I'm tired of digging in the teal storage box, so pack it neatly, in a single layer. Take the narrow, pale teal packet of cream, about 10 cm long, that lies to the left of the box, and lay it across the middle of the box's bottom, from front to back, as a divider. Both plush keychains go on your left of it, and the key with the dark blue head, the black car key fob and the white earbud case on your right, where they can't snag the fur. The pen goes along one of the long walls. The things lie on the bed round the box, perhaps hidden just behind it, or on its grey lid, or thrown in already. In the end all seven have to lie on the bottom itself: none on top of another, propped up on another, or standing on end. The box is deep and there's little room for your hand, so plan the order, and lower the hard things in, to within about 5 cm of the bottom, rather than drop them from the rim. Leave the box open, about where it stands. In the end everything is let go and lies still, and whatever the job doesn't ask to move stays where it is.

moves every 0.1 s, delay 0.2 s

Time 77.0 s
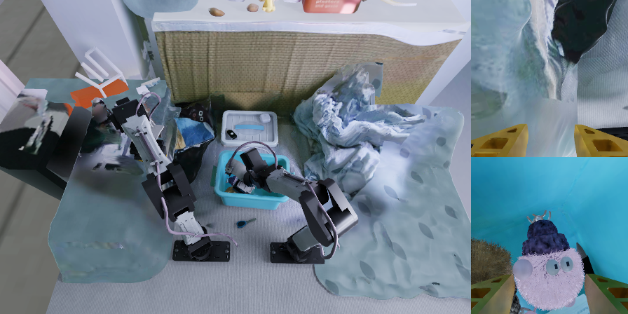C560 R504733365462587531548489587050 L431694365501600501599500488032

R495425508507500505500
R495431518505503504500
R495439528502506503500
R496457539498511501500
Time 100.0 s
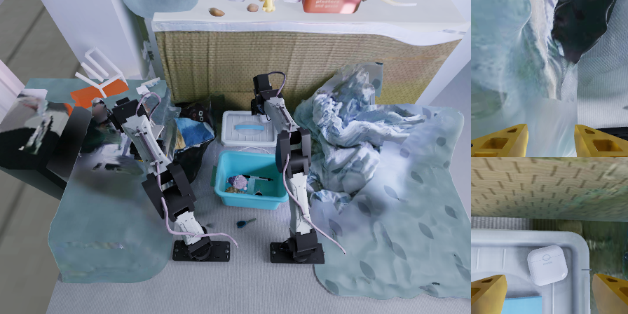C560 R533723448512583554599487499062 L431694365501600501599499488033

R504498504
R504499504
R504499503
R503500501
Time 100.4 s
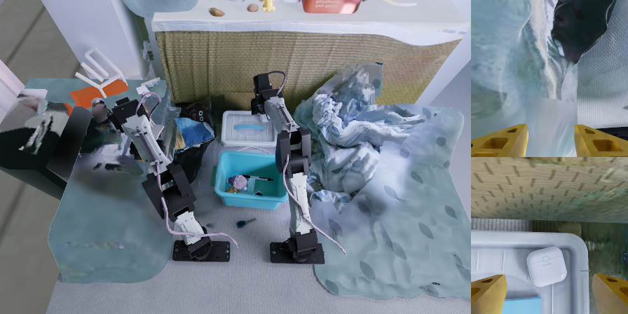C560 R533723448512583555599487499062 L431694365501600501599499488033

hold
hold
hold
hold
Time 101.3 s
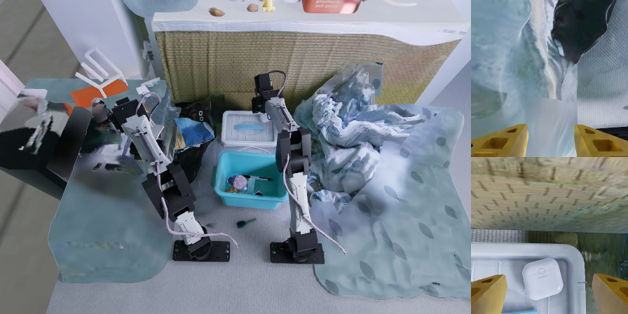C560 R535726451511581558599485501062 L431694365501600501599499488033

R495517492499490501500
R493508494500494502500
R493505495501496502500
R494505494500497502500
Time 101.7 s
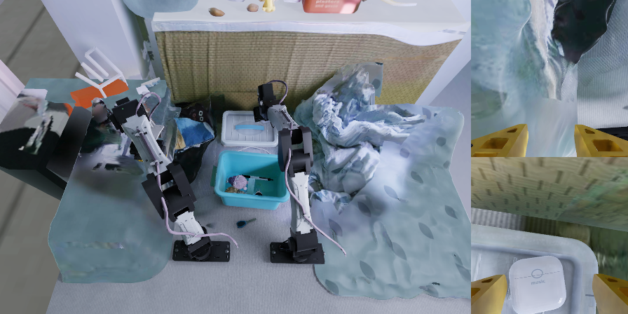C560 R536735451507582557598484510062 L431694365501600501599499488033

R495506493499497502500
R495506494499497502500
R495509494499497502500
R496511494
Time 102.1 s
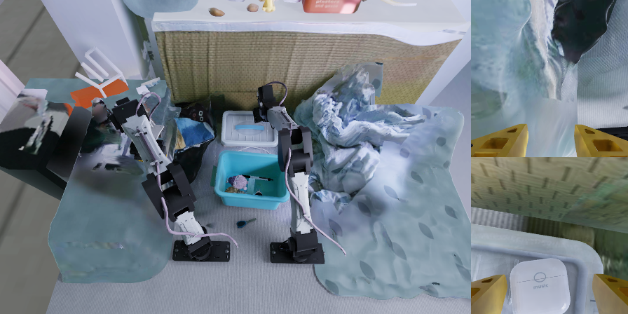C560 R535737451507581558598484511062 L431694365501600501599499488033

R496512493
R496512493
R497511492498499501500
R497510493
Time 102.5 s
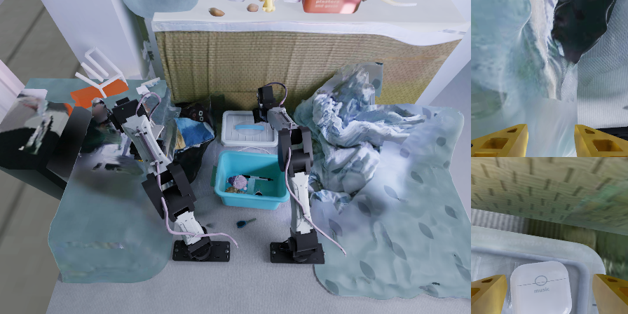C560 R535737451506580559598484512062 L431694365501600501599499488033

R496510492497498501500
R496509492497498502500
R496509493498498502500
R496507494
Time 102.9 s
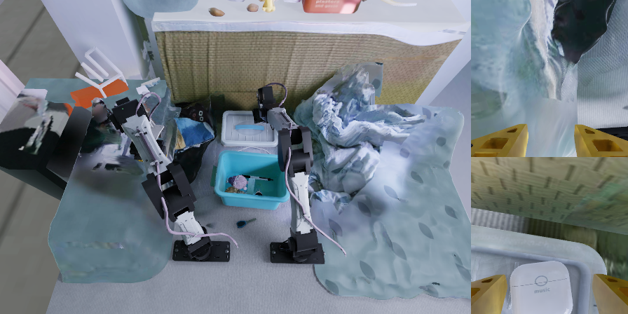C560 R535738451506580559598484512062 L431694365501600501599499488033

R497502497
R498497499
R498497499
R499497499
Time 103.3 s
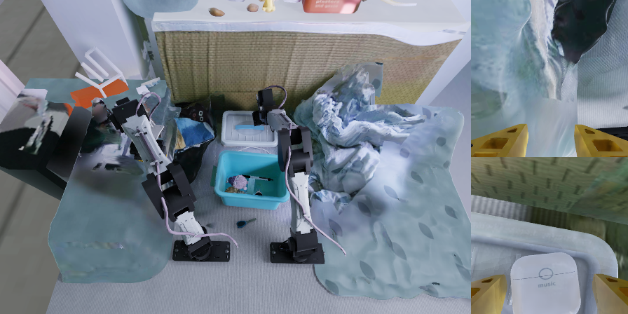C560 R535741450505581558598485513062 L431694365501600501599499488033

R499497499
R499497499
R500497499
R500497499
R500497499
R500497500
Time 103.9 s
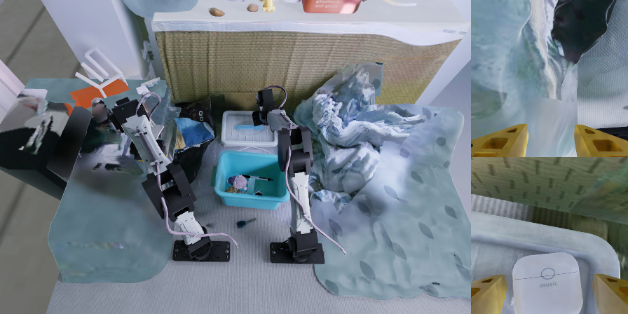C560 R535741449504581558598485513062 L431694365501600501599499488033

R501497500
R501497501
R500497501500501500495
R500497501500501500495
R501497501500501500492
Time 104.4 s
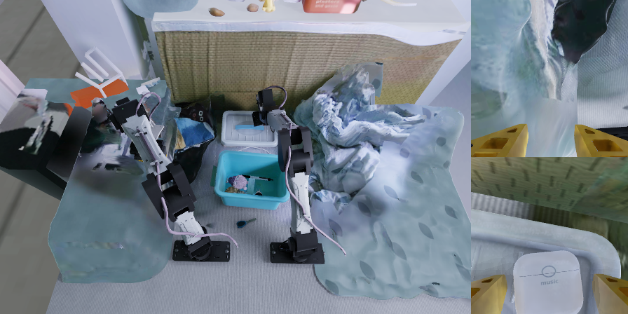C560 R534741449504582558598486514060 L431694365501600501599499488033

R501497502501501499492
R501496502501500499492
R501496503501501499492
R501496503501501500492
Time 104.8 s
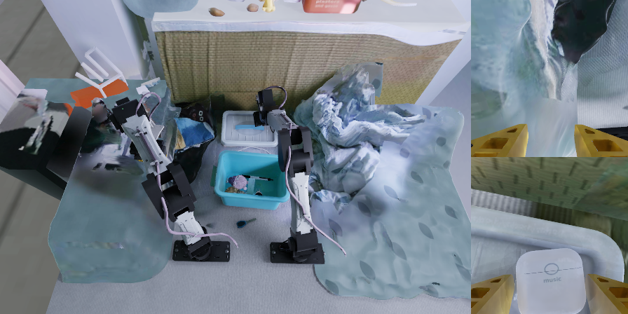C560 R534741449504582557598486514048 L431694365501600501599499488033

R501496503501500500492
R501496503501500500495
R500496503501500500495
R500496503502500500506
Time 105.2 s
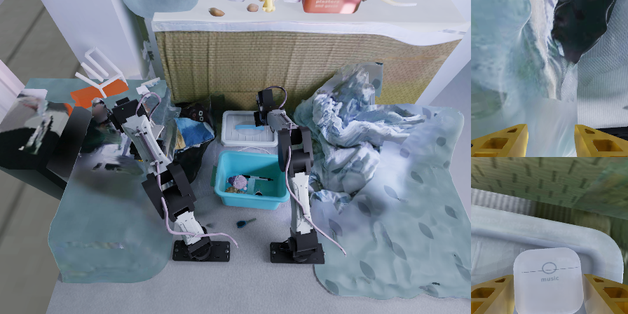C560 R534741448504582557598486514045 L431694365501600501599499488033

R500496504
R500497503
R499497503
R499497502
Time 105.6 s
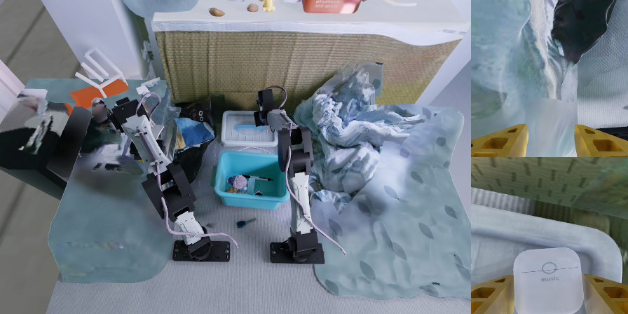C560 R534741448504582557598486514045 L431694365501600501599499488033

R500498502
R500498501
hold
hold
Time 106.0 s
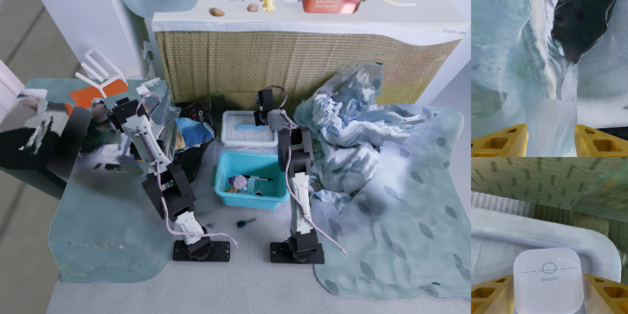C560 R534741449504582557598486514045 L431694365501600501599499488033

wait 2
R500496501
R500493502
R500486502
R499482502
R500475500
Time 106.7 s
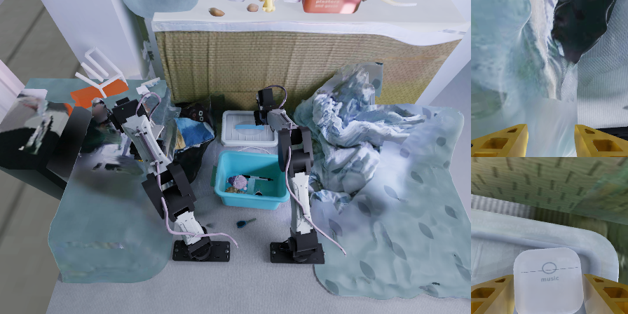C560 R534739450504581558598486514045 L431694365501600501599499488033

R500466500
R499456493500497499500
R499449486499494499500
R497448470496487497500
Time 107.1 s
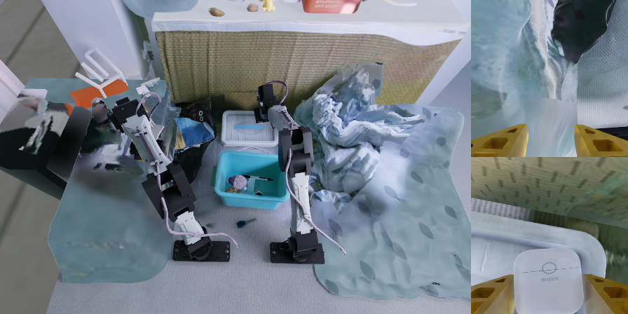C560 R534734449504583556598486514045 L431694365501600501599499488033

R494450459495481496500
R493456448492477496500
R493467440488474495500
R492477439486473495500
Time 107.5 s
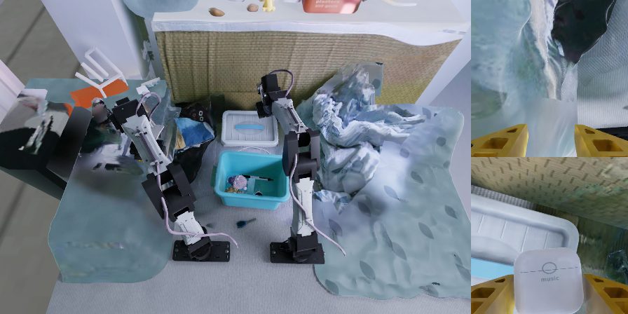C560 R535715440502584554595482524045 L431694365501600501599499488033

R491481439485473495500
R491481439486473495500
R491479440487472495500
R491486444488474496500
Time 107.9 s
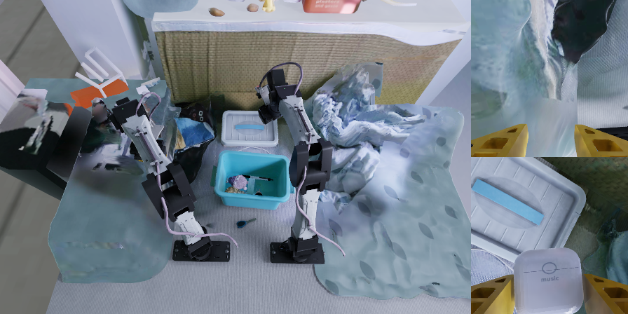C560 R535701420497591542586481547045 L431694365501600501599499488033

R489493449489475497500
R488501457489478497500
R488511455487478497500
R489516453487478497500
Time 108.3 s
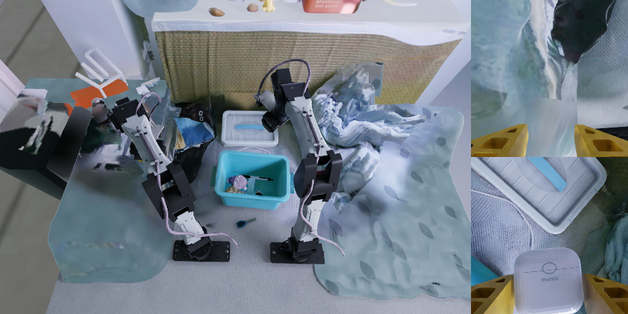C560 R536692404494594533573481566045 L431694365501600501599499488033

R490517458487480497500
R490517457488480498500
R490519454487480498500
R491520455487481498500
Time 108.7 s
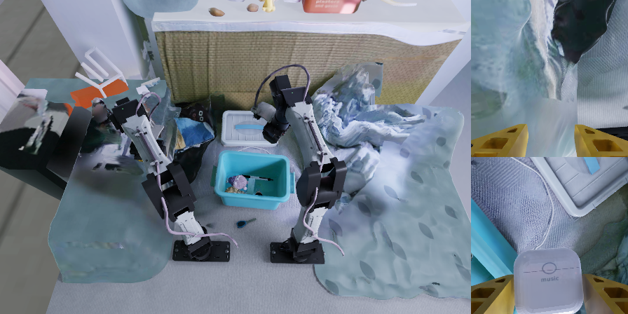C560 R535692391494597523557484581045 L431694365501600501599499488033

R491521455487480497500
R492524453486479497500
R493523458486481497500
R494527460488483497500
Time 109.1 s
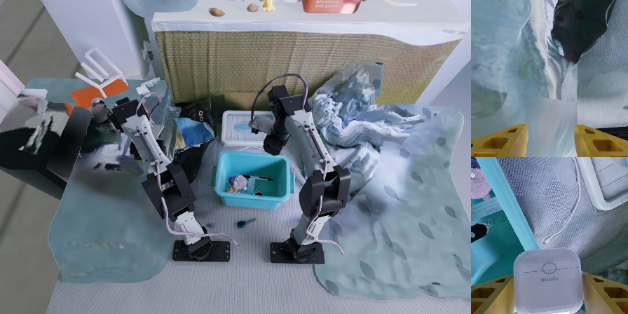C560 R534696378495599514542490590045 L431694365501600501599499488033

R494532459488484498500
R495535458488485497500
R496527469490488498500
R496526474491490498500
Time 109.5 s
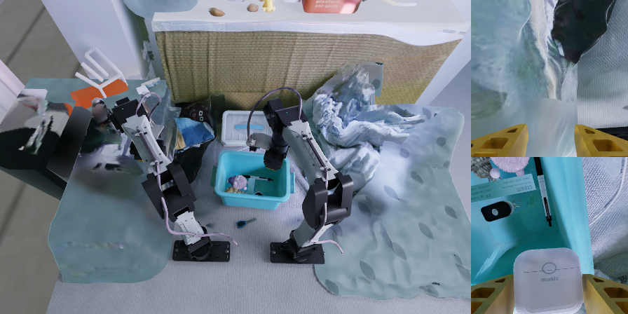C560 R533701369496600506530495595045 L431694365501600501599499488033

R497526477492491498500
R498527475491491498500
R499524477491492498500
R499521480492493498500
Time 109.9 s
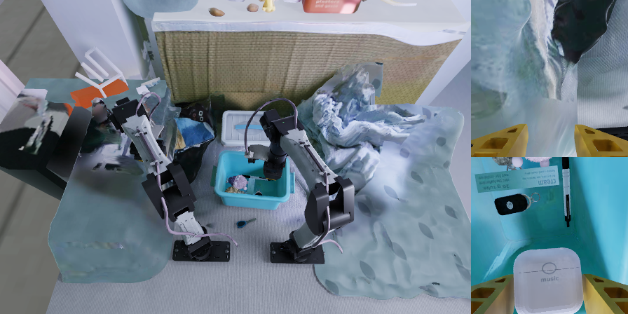C560 R533707362498600501521499598045 L431694365501600501599499488033

R498519482493493499500
R498518483493494499500
R499517483493494499500
R499517483493495498500
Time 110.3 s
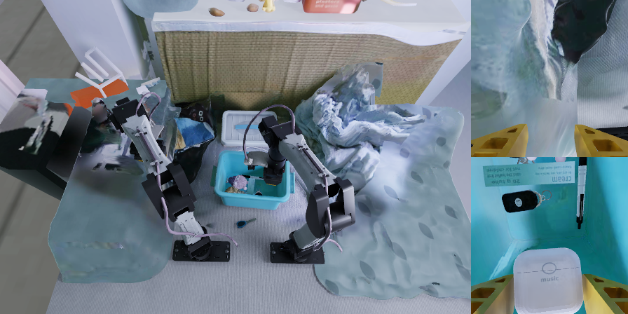C560 R533711359499600499517501599045 L431694365501600501599499488033

R499518482493495498500
R499516484493495499500
R500513486493496499500
R500511488494497499500
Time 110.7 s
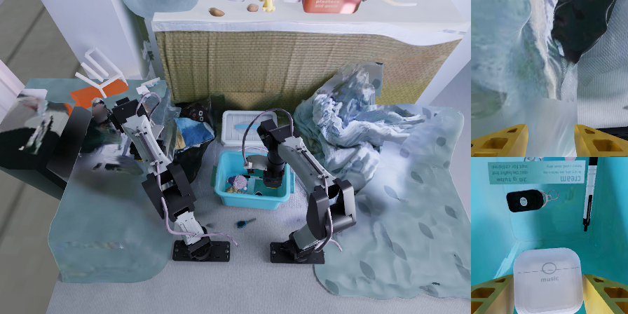C560 R533713357500600498514502599045 L431694365501600501599499488033

R499511488494497499500
R499511488494497499500
R500511488494497499500
R500509491495498499500
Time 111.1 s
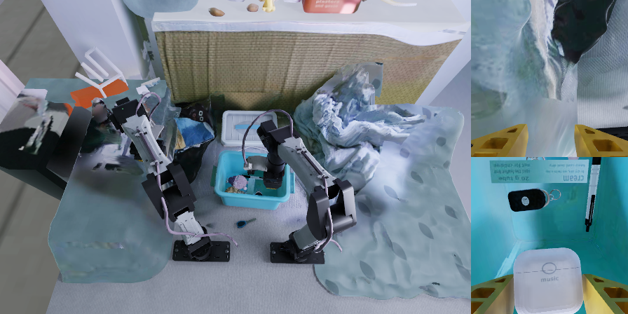C560 R533713357500600497513503599045 L431694365501600501599499488033

R499506494496499500500
R499504496497499500500
R499503497
R499503498
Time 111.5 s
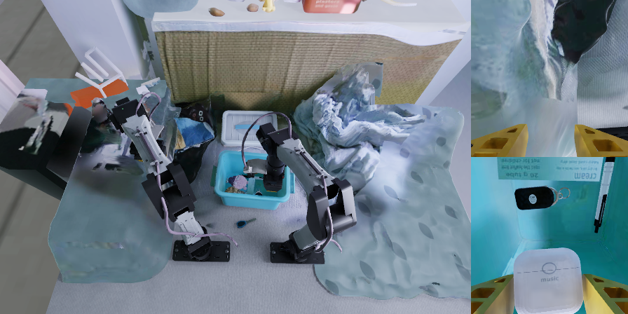C560 R533715355501600495511505599045 L431694365501600501599499488033

R499503499
R499502499
hold
hold
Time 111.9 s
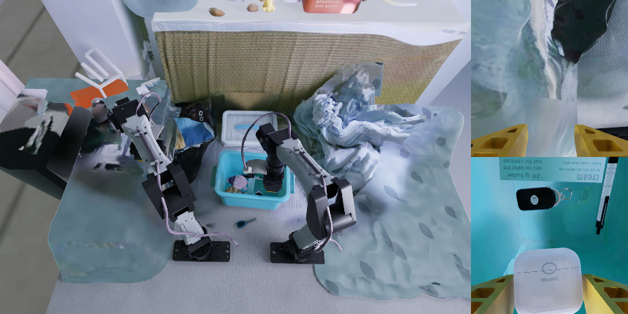C560 R533715355501600494511506599045 L431694365501600501599499488033

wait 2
R501507500
R501515501
R501527501500500499500
R501535502
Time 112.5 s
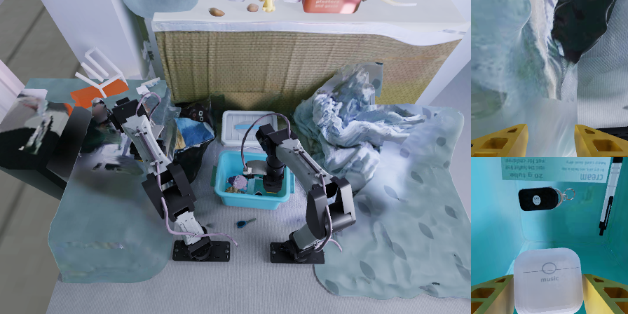C560 R533717354501600493511507599045 L431694365501600501599499488033

R503536500
R503532499500500498500
R503525501
R502515502
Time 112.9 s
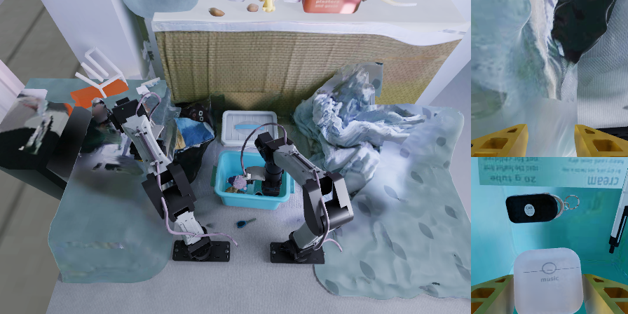C560 R532730354501600493511507599045 L431694365501600501599499488033

R502512502
R502512503
R502513502
R503511502
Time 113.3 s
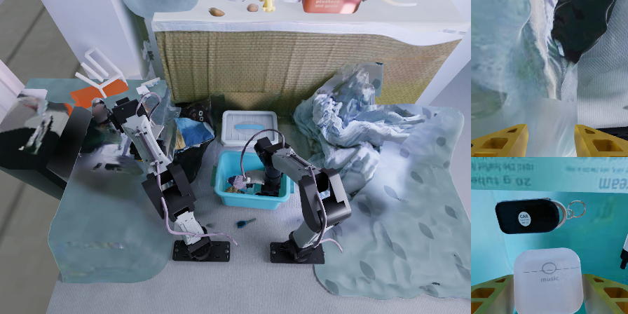C560 R532735354501600493511507599045 L431694365501600501599499488033

R502509502
R502509503
R502509503
R502509503
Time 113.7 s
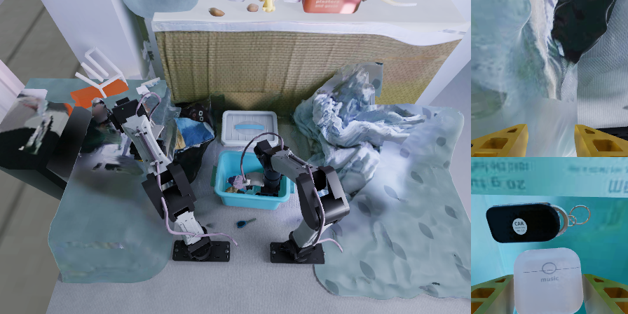C560 R532738354501600492511508599045 L431694365501600501599499488033

R503505503
R503502503
R502501503
R502501503
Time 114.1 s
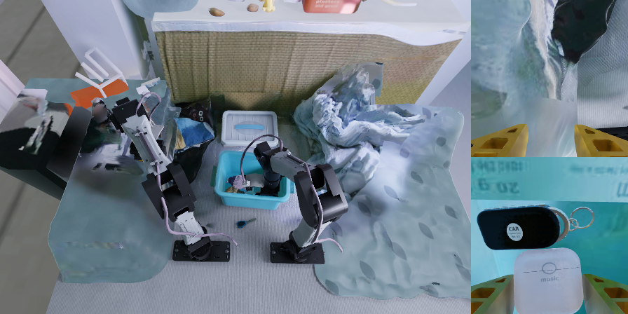C560 R533740354501600492511508599045 L431694365501600501599499488033

R502501503
R502501503
R502500503
R501500502
R501500502
R501500502
R501500502
R501500501
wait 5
R502500501
R503500502
R503500502501500499514 L510499495501503500500
R503500501501500499508 L519498490502505499500
R502493500 L531496482504509498500
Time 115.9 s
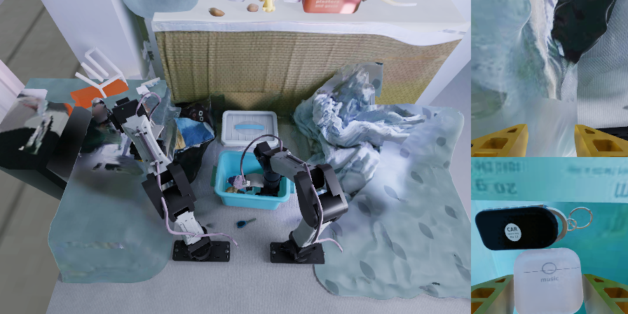C560 R533741355501600493511506599048 L432695365501600501599499488033

R500485499 L538492481507512497500
R498481501 L538492483508512497500
R496470506 L538494485508513496500
R495461510503501504500 L540497484507513496500
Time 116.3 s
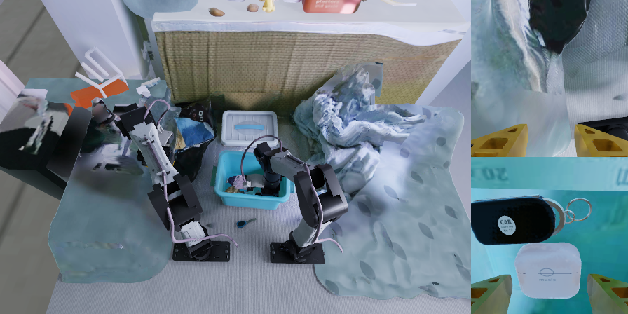C560 R534741354505600493511507599054 L440694358503600502598498481033

R494455511504501504500 L542497483507514495500
R494463511505501504500 L531497488506511496500
R496462510505502504500 L531497488506510496500
R499457506503503504500 L536498484505511495500
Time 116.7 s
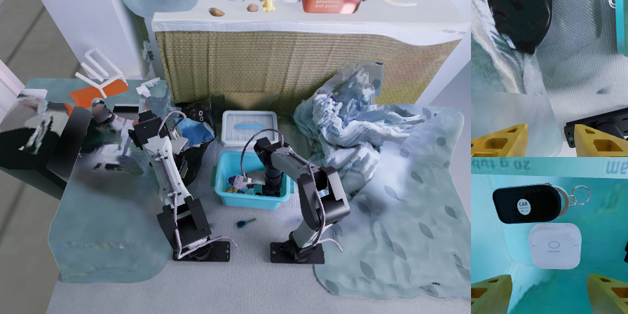C560 R534733354506599491511508599054 L452692352506599508595497469033

R501450506504505504500 L542497480505513495500
R499459508505504504500 L532497485504509495500
R503459506505508504500 L532498484504509495505
R508455502504511503500 L535500482503509494505
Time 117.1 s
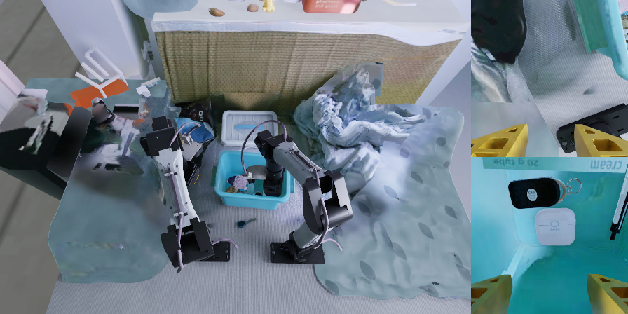C560 R535722355505600492511507599054 L463690347510598514589497455033

R511448502505514504500 L541498478504510494500
R507456504507512504500 L531498483503506495500
R512462503506513504500 L531499482502505494500
R519465498504514503500 L534500481501506494500
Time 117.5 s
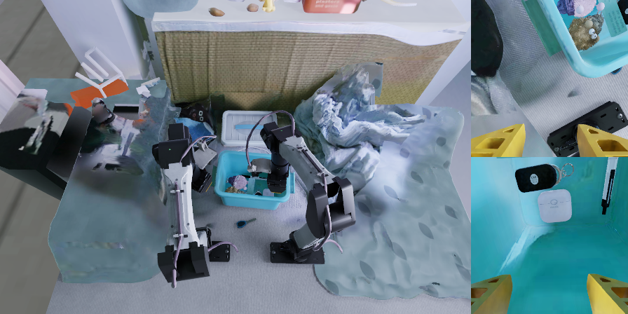C560 R538712354505600492519507598054 L473689343515597518583498445037

R524461497505516503500 L539499477502508494500
R517467499506513503500 L529499483502504495500
R521473499506514502500 L528499484501503495500
R528478496505515502500 L532500483502504495500
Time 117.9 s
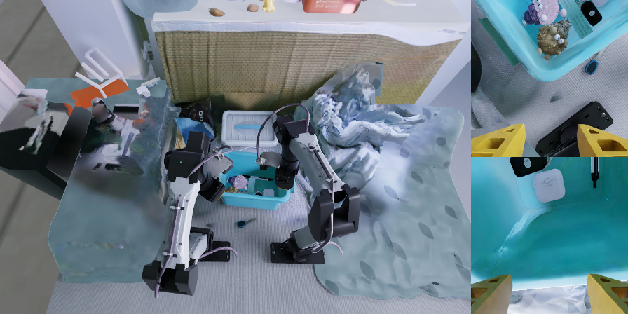C560 R544704354504600493531506595054 L484688336521596519576497435037

R535478494505517502500 L537500481502505496500
R525479495505512502500 L525501486501500497500
R527480495505511502500 L520508489502499497500
R532481494505512502500 L521516489504502497500
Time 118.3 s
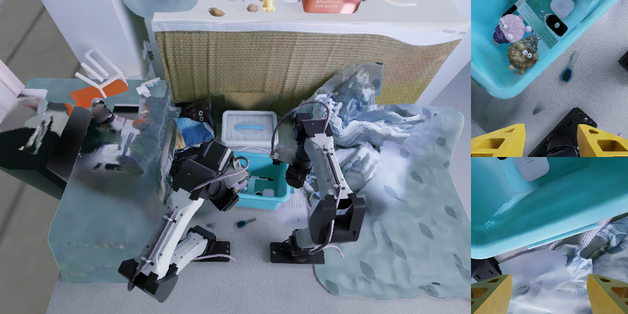C560 R556701353503600495549503587054 L497687329530594519565495424037

R539480493506515501500 L525520485505506497500
R525481495505509501500 L515514490503502499500
R525482494505509501500 L506523497503501499500
R530482493505511501500 L503533502505503498500
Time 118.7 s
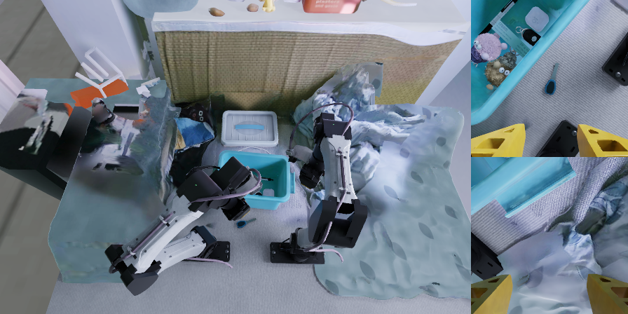C560 R567699351502600496562502578054 L505692324535592519556496417037

R537481493506514501500 L502543499505508498500
R525483495505508501500 L500530498504507500500
R510486498503503501500 L500530497504509500500
R501489500502500502500 L502534500505511498500
